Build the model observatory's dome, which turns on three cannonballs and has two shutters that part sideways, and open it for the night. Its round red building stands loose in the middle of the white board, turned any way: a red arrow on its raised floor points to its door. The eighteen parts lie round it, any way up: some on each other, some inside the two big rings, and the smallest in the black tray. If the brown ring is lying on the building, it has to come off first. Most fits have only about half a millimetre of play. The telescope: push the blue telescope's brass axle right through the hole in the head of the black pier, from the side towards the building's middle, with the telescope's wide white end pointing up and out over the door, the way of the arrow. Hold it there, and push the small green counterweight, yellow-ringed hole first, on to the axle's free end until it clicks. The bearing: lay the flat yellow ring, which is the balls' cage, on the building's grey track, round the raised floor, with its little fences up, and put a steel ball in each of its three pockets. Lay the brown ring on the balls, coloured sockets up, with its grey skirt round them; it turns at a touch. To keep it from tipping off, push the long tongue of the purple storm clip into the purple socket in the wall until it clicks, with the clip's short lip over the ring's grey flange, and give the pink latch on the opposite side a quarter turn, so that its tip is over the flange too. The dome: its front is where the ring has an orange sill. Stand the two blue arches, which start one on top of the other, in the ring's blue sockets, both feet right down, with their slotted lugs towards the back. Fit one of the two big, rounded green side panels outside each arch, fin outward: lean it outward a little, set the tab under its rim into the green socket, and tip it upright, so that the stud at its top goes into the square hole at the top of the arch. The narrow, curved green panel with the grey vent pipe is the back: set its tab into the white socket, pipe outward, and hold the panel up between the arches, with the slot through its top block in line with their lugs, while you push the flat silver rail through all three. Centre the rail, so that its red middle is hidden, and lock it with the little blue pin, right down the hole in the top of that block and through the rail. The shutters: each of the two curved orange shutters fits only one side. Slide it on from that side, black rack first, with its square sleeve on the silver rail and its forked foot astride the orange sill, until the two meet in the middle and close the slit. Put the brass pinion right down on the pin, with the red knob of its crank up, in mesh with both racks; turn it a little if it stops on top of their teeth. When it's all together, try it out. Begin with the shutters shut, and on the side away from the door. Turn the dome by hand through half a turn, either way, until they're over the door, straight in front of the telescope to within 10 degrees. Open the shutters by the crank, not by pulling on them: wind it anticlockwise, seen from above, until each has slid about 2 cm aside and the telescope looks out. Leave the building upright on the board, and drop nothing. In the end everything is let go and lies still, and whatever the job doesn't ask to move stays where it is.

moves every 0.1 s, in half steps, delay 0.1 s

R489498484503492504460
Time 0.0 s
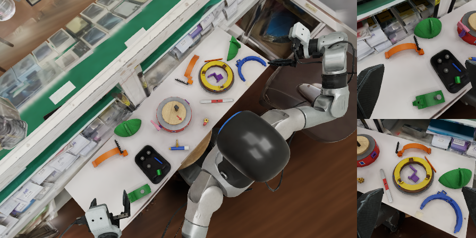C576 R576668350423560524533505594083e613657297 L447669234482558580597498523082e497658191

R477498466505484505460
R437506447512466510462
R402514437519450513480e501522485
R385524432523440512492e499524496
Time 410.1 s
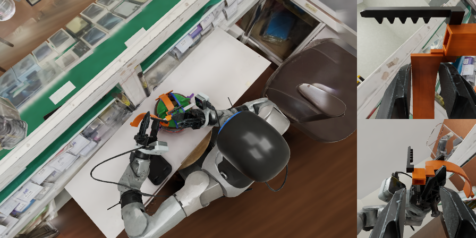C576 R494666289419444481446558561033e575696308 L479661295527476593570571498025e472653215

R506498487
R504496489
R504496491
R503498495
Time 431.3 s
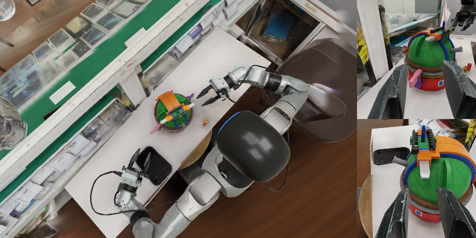C576 R518696313420536452449500586027e597673316 L468691269536495593593500464033e479666206

R558594493530494464500
R553588482524494465500
R548578474520494466500
R540566474515494471500
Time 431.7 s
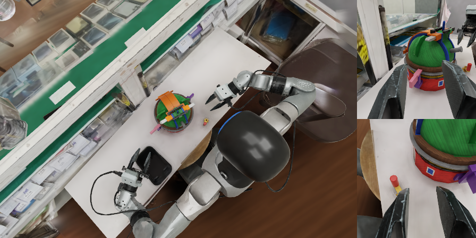C576 R528711312431558458446498584027e600670313 L468691269536495593593500464033e479666206

R532556474511494473500
R520546476507496482500
R510538478504498487500e497520494
R501522485503498493500
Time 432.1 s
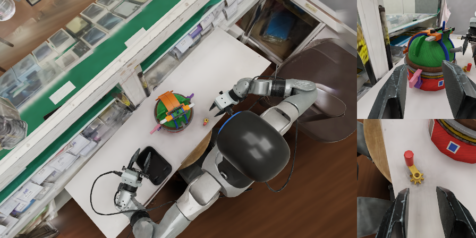C576 R532720308440570460444500583027e601670313 L468691269536495593593500464033e479666206

R500510492
R503504495
R503504493
R503504493
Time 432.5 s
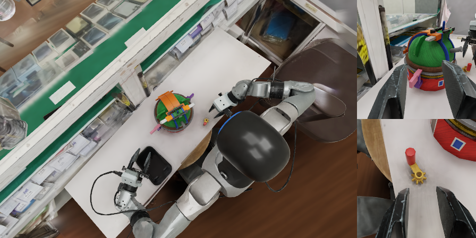C576 R532722307441571461444500583027e601671313 L468691269536495593593500464033e479666206

R503504495
R503504495
R502502498
hold
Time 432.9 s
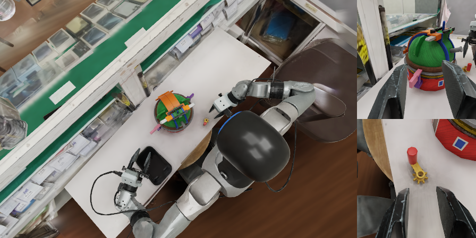C576 R532722307442571461444500583027e600672313 L468691269536495593593500464033e479666206

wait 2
R491510494
R486518489
R483520487500502498500
R488520492
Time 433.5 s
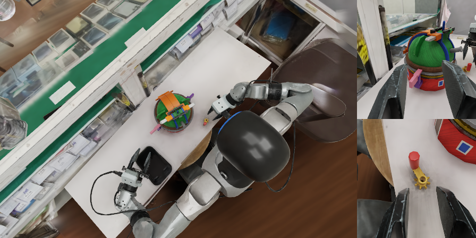C576 R530724305442571460443500582027e599674313 L468691269536495593593500464033e479666206

R491518494
R491514496
R496510499
R496510501
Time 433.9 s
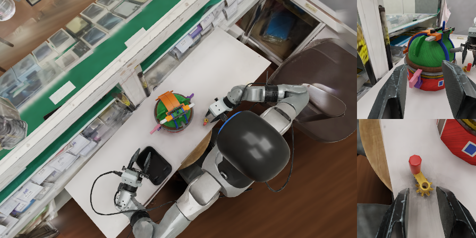C576 R529726303442571460444501583027e598677312 L468691269536495593593500464033e479666206

R494510499
R492510500
R494510499
R496508501
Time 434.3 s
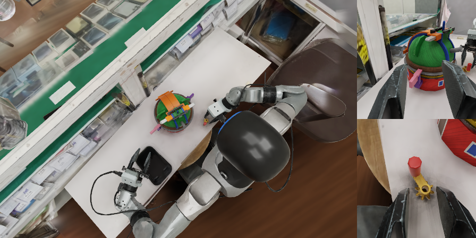C576 R528728303442571460444501583027e597678312 L468691269536495593593500464033e479666206

R498506500
R498502502
hold
hold
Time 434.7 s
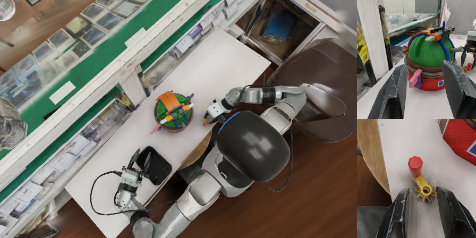C576 R527728302443572460444501583027e597679312 L468691269536495593593500464033e479666206

hold
hold
R500500502500500500473
R500500502500500500473
R500500500500500500487
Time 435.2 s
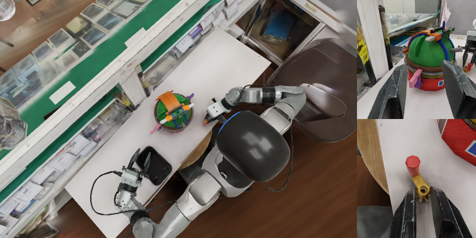C576 R527728303443572460444501583013e597679312 L468691269536495593593500464033e479666206

R500500500500500500487
R500500500500500500487
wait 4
R500486500
R500470500
R500456498
R499454496
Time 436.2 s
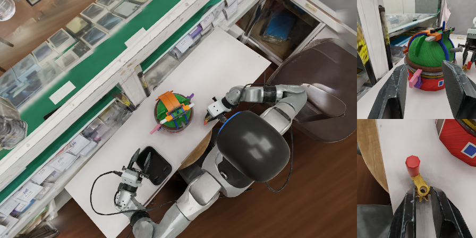C576 R527726303443572461444500583013e597677313 L468691269536495593593500464033e479666206

R499468496
R499484496
R499494496
hold
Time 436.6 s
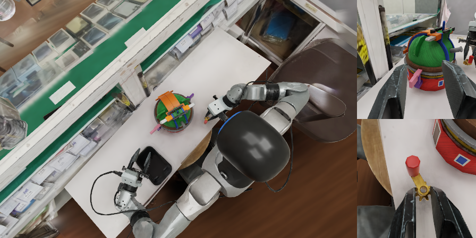C576 R527721303442572461444500583013e597675314 L468691269536495593593500464033e479666206

hold
hold
hold
hold
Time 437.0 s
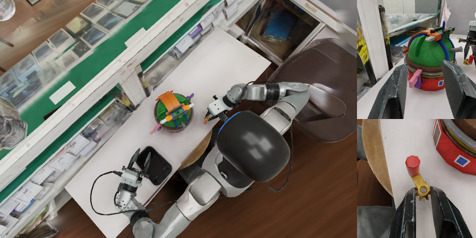C576 R527721303442572461444501583013e598675314 L468691269536495593593500464033e479666206

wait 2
R498478500498498500490
R498454498496496501490
R484420493487486505490
R473398485479478508490
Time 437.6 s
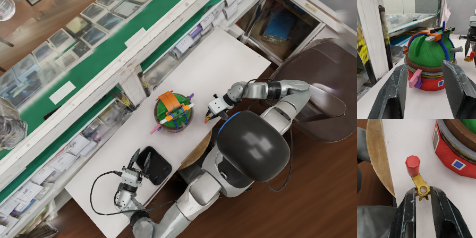C576 R527716303443571459443502582013e597673316 L468691269536495593593500464033e479666206

R462390481471466510490
R461394477465456509490
R458402482466448504490
R460410483469444500490
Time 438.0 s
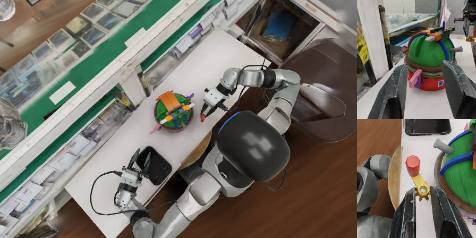C576 R519696300451559436424507565013e586671324 L468691269536495593593500464033e479666206

R455418490483442495490
R451424499491440494490
R443434513509444494490
R435444525522448500490
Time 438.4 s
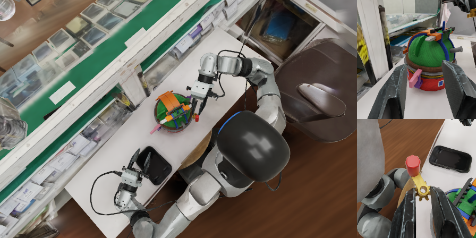C576 R510679296480553417405510529013e564665331 L468691269536495593593500464033e479666206

R442468527532460506490
R446494529531470510490
R464532523522484508490
R473544519516490509490
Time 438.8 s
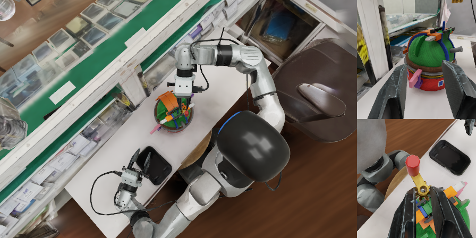C576 R501674299500568426400504504013e549646330 L468691269536495593593500464033e479666206

R482542514508498509490
R485530509508500509490
R487512507505502507490
R491500504505500505490
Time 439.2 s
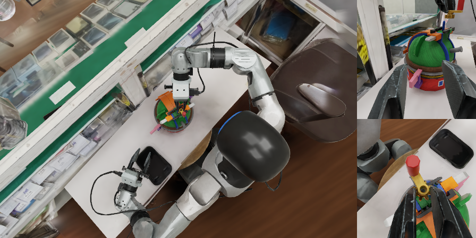C576 R500682301500570429400502501013e546646329 L468691269536495593593500464033e479666206

R491494504e493486495
R491492504
R490490502
R488490502
